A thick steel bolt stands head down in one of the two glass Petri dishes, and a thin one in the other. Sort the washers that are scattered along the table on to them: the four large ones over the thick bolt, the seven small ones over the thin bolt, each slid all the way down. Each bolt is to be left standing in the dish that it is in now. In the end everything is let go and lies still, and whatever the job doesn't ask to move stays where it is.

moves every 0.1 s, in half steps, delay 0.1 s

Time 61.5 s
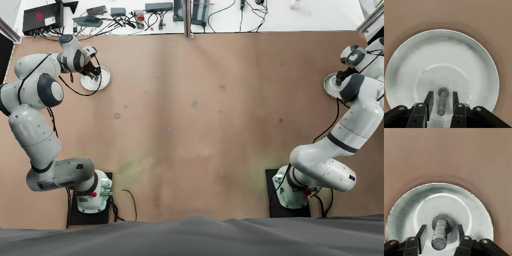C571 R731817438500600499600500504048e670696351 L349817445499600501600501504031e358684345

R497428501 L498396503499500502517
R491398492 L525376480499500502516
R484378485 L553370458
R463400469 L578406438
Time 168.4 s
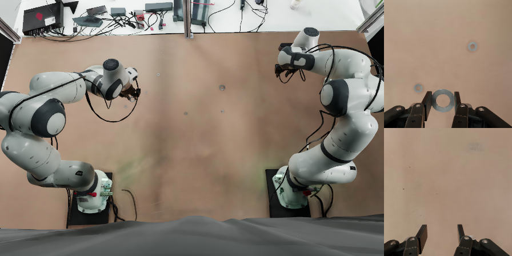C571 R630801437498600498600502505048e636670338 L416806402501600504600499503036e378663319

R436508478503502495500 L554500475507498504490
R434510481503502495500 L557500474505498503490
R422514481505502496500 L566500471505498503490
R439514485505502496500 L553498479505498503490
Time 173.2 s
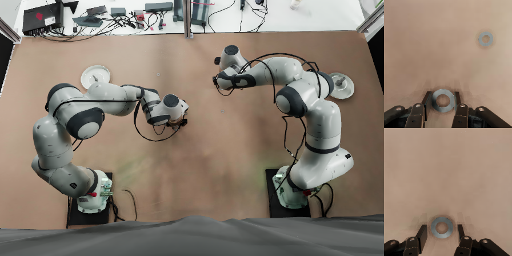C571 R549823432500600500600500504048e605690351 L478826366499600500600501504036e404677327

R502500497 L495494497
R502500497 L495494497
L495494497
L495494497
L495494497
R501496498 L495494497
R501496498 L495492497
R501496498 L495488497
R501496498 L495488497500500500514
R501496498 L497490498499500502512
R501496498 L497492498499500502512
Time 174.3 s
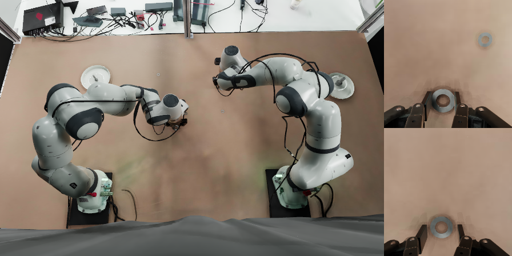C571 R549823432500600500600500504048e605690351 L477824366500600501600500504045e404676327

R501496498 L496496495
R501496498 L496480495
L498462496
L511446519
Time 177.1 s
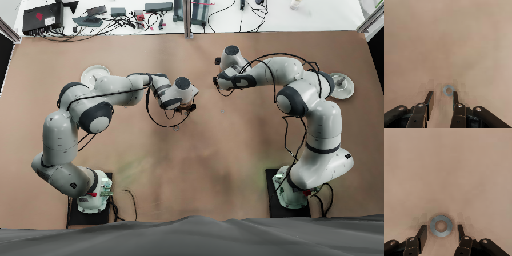C571 R549823431500600500600500504048e605689351 L490822387498600501600502504031e409686335

L506502499
L501494498
L498492499
L497492498
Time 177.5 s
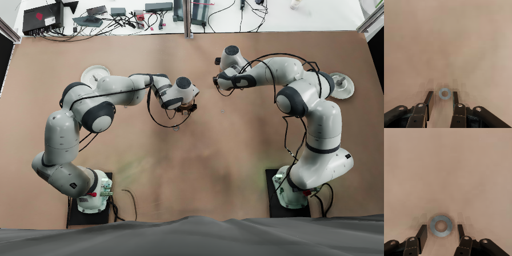C571 R549823431500600500600500504048e605689351 L491823388499600500600501504031e410687336

L495494497
L495494497
L495494497
L495494497
L495494497
L495494497
R497506501 L498500499
R496510502 L500504500
R496512502 L501508503
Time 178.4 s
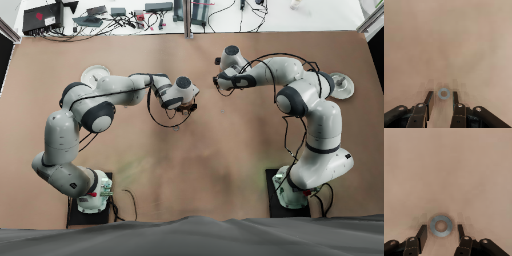C571 R549823431500600500600500504048e605689351 L491822388500600501600500504031e410687336

R496516502 L501512503
R496518502 L501516503
R495518504 L501516503
R494518506 L502518501
R493516507 L503520502
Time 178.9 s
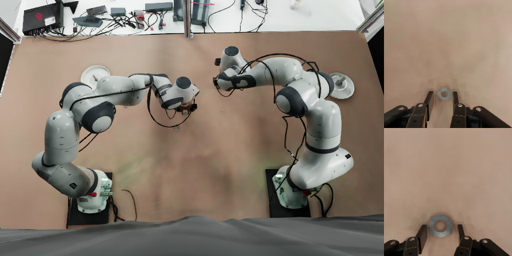C571 R549824431501600499600499504048e605690351 L491823388499600501600501504031e410687336

R493516507 L503522502
R492512509 L503522502
R494512510 L503520502
R492510512 L503520502
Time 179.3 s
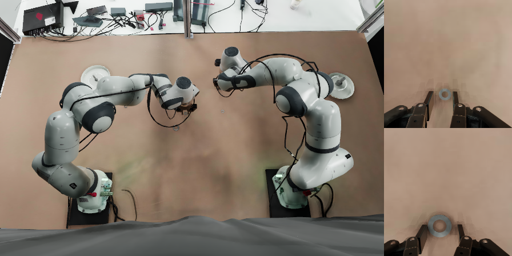C571 R549825430501600499600499504048e605690351 L491823388499600501600501504031e410688336

R492508512 L504520500
R492508512 L506518502
R492508512 L505514503
R494508510 L506508506
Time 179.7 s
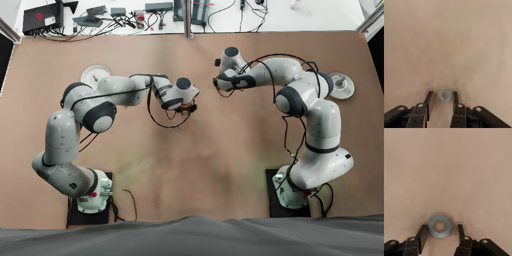C571 R549825430500600499600500504048e605690351 L491825387499600500600501504031e410688336

R495508508 L505502508
R496504507 L505498508
R497502505 L502498504
hold
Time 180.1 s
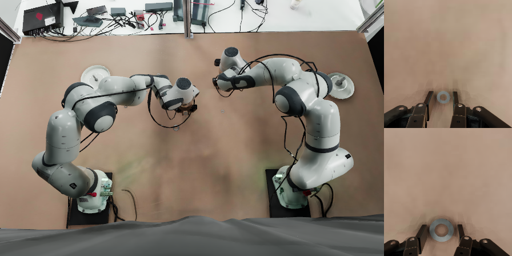C571 R549826432500600500600500504049e605691352 L491826388500600500600500504031e411689337

hold
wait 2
R501498498 L497496501499500502495
R501496498 L497494501499500502495
R501494498500500500460 L497494501499500502489
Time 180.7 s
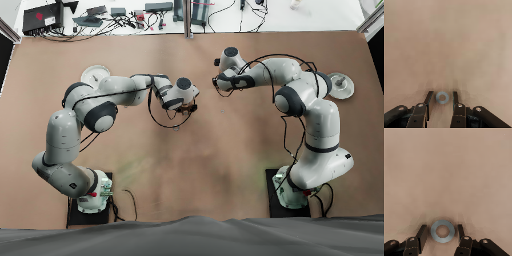C571 R548826432500600500600500504049e605692352 L492825388500600500600500504028e411689337

R503494499500500500460 L498496499499500502494
R504494498500500500460 L497496498499500502474
R506490494498500499464 L497496498499500502480
R506478494498500499464 L499496497500500500480
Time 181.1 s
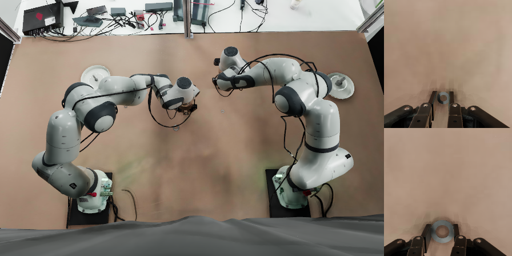C571 R548826432500600501600500504036e605692352 L492825389499600500600501504009e411689337

R506464494498500499464 L498498496500500500491
R525440495 L498488496
R545420493 L498476496
R574420492 L489462498
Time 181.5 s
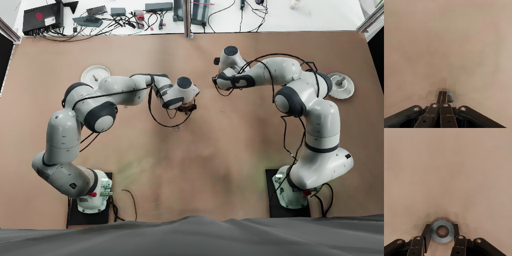C571 R548823434500600501600500504036e606690351 L492825389499600500600501504000e411689336

R598428487 L482448503
R612444481 L472438506
R618458475 L450438511
R615466472 L431442515
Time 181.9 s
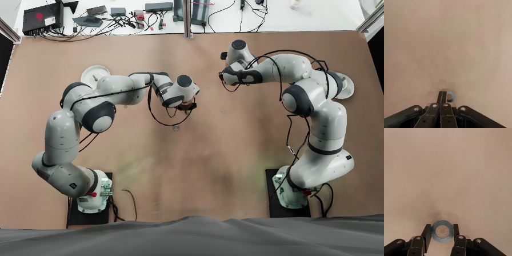C571 R559816436501600502600499503036e610685349 L491821390498600501600502504000e409687336

R611470471 L415450514
R578474471 L430462503
R575474475 L426470500
R578474474 L425474499
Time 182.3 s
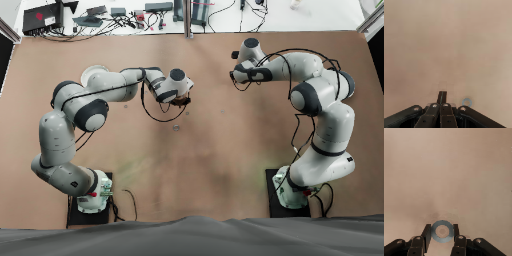C571 R574814436503600501600497504036e616681347 L482815396498600502600502504000e404683335

R591474477498500506490 L417476504
R572476477498500506490 L435478501496500495500
R576474477498502506490 L433476505497500493500
R577474476498502506490 L429476507499500494500
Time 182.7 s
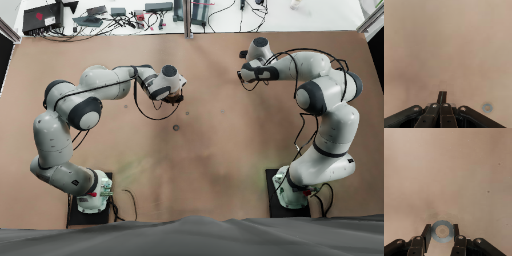C571 R585814437503600500600497504036e620678346 L472814399496600501600504504000e400680335

R589472476498500506490 L421476509499500494500
R568474475500500507490 L438478503499500494500
R573474475500500507490 L435478506500498493500
R575474475500500507490 L431478508500498493500
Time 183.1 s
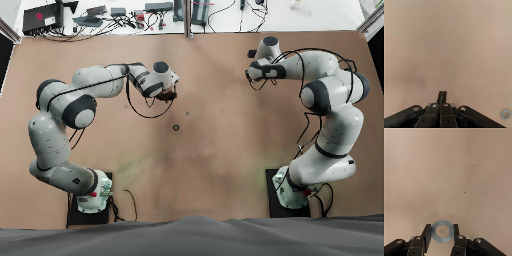C571 R598813437503600500600497504036e625676345 L461813402496600500600504503000e395677334

R586474477498500506490 L420478511500498493500
R567474476500502507490 L435478506
R571474479500502507490 L431478508
R573474478500500507490 L430476510
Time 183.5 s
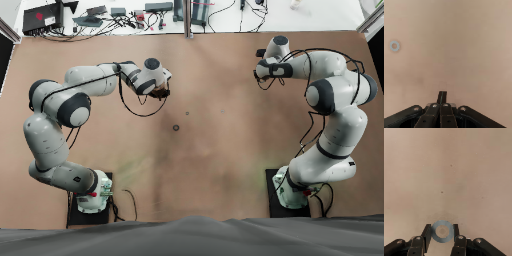C571 R608812437503600500600497504036e628675344 L453812406497600500600503504000e391676334

R585474478500500507490 L421476512
R564476477500500507490 L436478507
R569476478500502507490 L432478509
R572474477500502507490 L427478510
